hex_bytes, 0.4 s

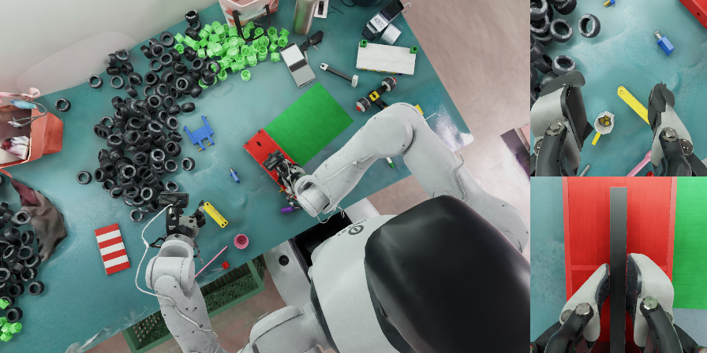R 56 1205 85, -40 81 42, 72 -1 69, 13. L -218 1006 -38, 2 77 64, 100 0 -3, 49. Camera 1265, 0 100 4, 100 0 0

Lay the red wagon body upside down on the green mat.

77B8147E27FF802800FFF800800800800800800963
